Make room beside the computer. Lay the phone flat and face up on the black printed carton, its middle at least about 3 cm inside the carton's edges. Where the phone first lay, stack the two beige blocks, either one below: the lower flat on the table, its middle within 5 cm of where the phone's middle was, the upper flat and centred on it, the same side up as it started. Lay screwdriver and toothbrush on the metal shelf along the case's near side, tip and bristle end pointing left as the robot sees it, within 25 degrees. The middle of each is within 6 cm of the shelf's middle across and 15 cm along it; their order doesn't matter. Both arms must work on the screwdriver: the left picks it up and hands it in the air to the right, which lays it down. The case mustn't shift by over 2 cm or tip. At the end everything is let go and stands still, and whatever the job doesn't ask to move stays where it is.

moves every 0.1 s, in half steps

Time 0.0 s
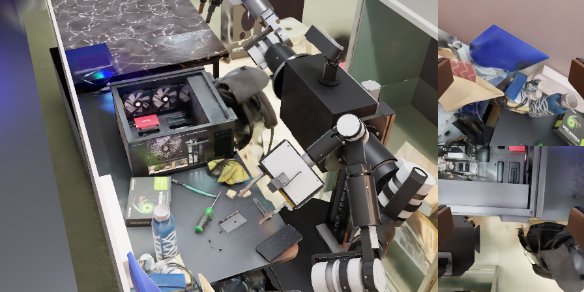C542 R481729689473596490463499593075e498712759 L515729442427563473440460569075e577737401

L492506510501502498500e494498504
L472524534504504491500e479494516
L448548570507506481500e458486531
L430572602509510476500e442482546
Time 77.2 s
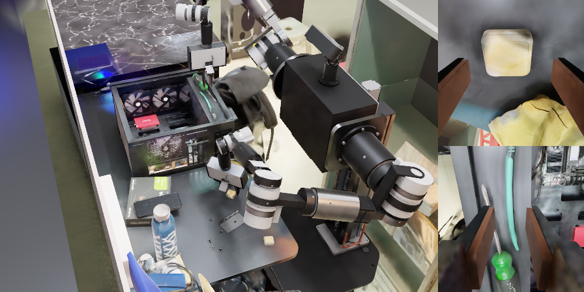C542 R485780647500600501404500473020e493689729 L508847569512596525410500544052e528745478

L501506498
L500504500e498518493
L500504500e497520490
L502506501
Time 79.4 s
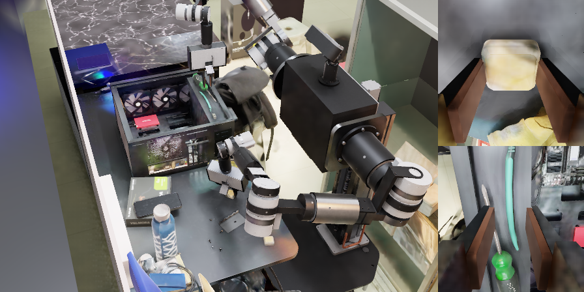C542 R485780647500600501404500473020e493689729 L509849568512596525410500543032e528749475

L508444484
L516432468
L527428452
L527436446
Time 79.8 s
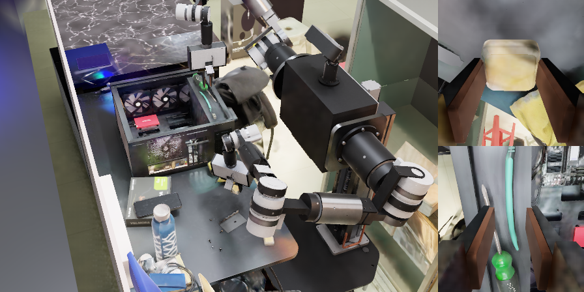C542 R485780647500600501404500473020e493689729 L513836560512596525410500543032e531741467

L526448448
L515472471
L502492494
hold
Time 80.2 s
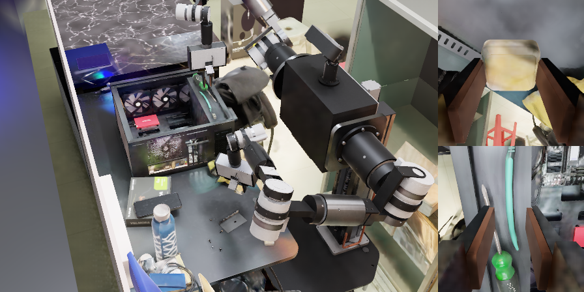C542 R485780647500600501404500473020e493689729 L516830555512596525410500543032e533736460

hold
L502502494500502500490e501500496
L506506483499510502490e504498491
L511512470497520503490e504498484
L519518456497528503490e506498479
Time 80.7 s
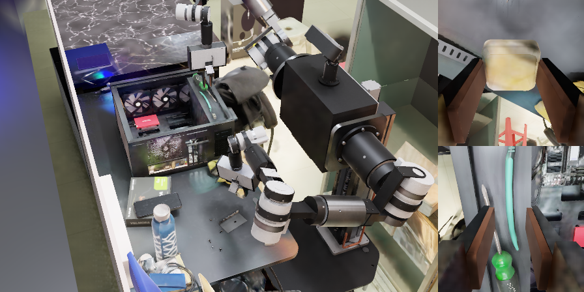C542 R485780647500600501404500473020e493689729 L518832551513597523415499553032e534736458

L525522445497536503490e508498473
L528524436497542503490e509498469
L532526431497546503490e511498466
L538526427496548500490e513498466
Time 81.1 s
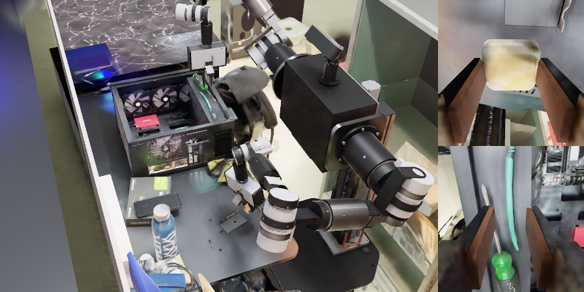C542 R485780647500600501404500473020e493689729 L525838537517597515437499578032e536736451

L543524426496550499490e513498464
L542522428499550497490e516498463
L543520433501548496490e515498465
L542516439502544494490e515500467
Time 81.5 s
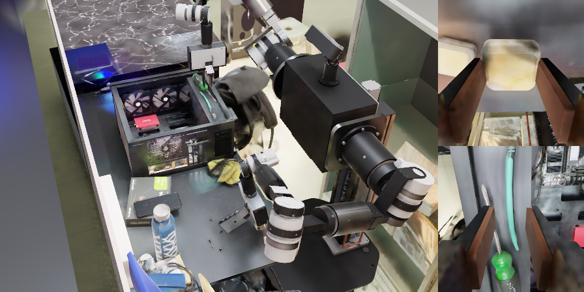C542 R485780647500600501404500473020e493689729 L534842522524597507471500596032e539736444

L538514446502538494490e512500473
L531510456501530496490e511500476
L525506467501522496490e508500484
L515504482501514498490e505500491
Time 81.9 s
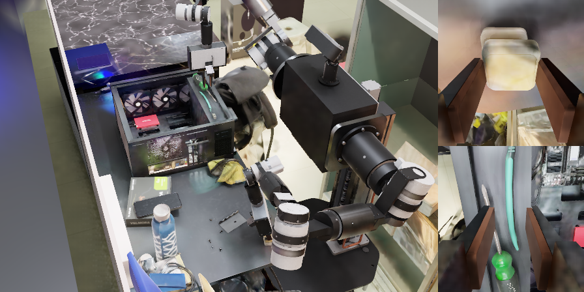C542 R485780647500600501404500473020e493689729 L540844514527596503491500600032e541736440

L505502493e501500496
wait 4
L500502500
L500504500
L500504500
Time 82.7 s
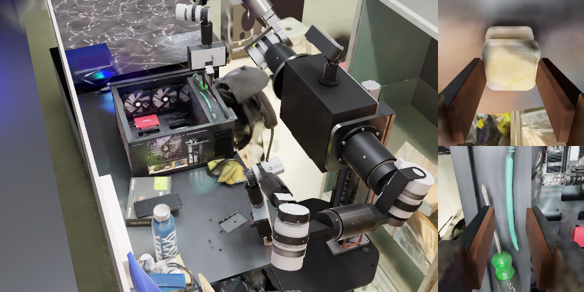C542 R485780647500600501404500473020e493689729 L540845513527596502493500600032e541736440

L500504500
L500506500
L500506500e498518493
L500504500e499520491
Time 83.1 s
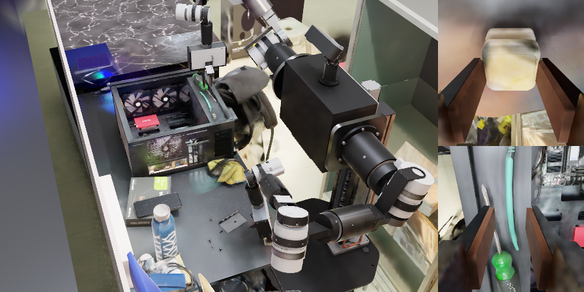C542 R485780647500600501404500473020e493689729 L540846513527596502493500600032e541738439

L502504501
L500504500
L500504500
hold
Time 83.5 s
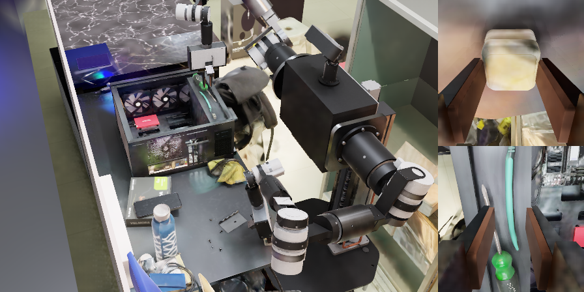C542 R485780647500600501404500473020e493689729 L540847513527596502493500600032e541739438

L500502500
L499504502
Le498518493
L500502500e499520491
L500500500
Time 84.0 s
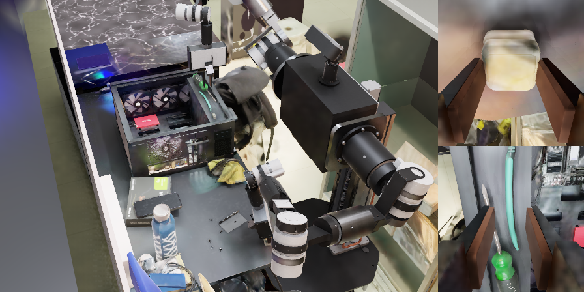C542 R485780647500600501404500473020e493689729 L540847513527596502493500600032e541742438

hold
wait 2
L500500500500500500521
L500500500500500500521
L500500500500500500515
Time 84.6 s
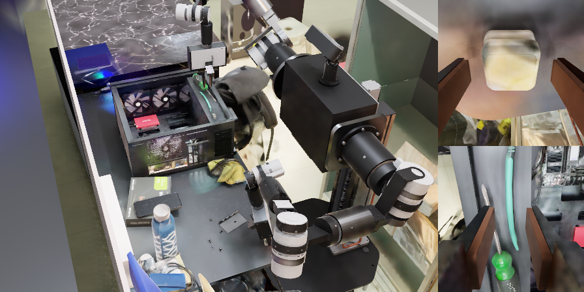C542 R485780647500600501404500473020e493689729 L540847513527596502493500600052e541741438

hold
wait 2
L499478502
L497454501
L492440503
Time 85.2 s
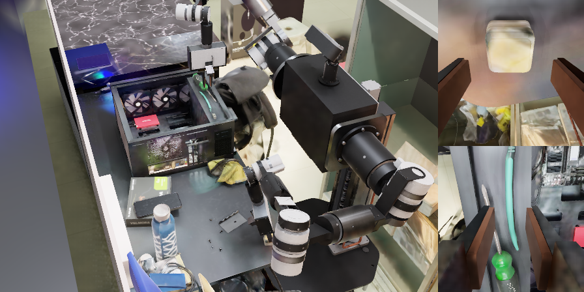C542 R485780647500600501404500473020e493689729 L540841513528596502493500600052e542738437

L489434507
L487438506
L487446506
L492470503e503496497
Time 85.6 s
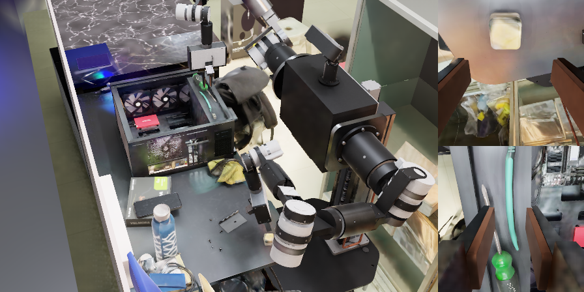C542 R485780647500600501404500473020e493689729 L538829514527596502493500600052e544732438

L497492501e500508496
hold
hold
hold
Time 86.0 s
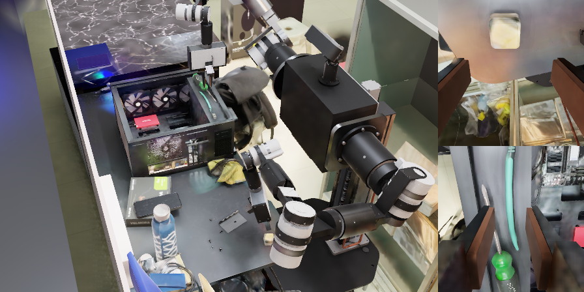C542 R485780647500600501404500473020e493689729 L538828514527596502493500600052e544732437

hold
hold
hold
hold
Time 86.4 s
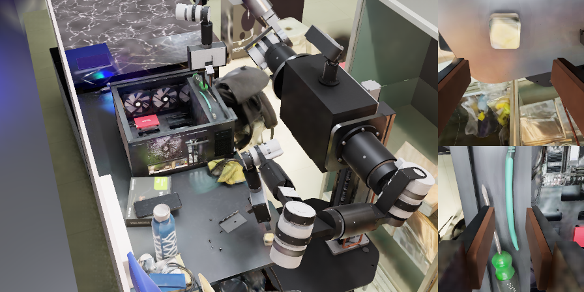C542 R485780647500600501404500473020e493689729 L538828514527596502493500600052e544732437

hold
hold
hold
hold
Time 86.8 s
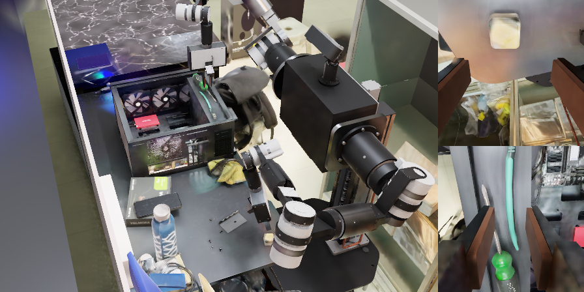C542 R485780647500600501404500473020e493689729 L538828514527596502493500600052e544732437

hold
hold
hold
hold
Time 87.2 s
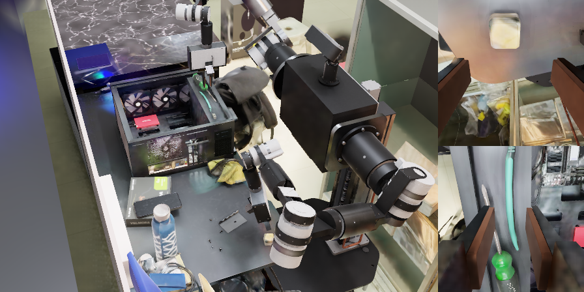C542 R485780647500600501404500473020e493689729 L538828514527596502493500600052e544732437

done
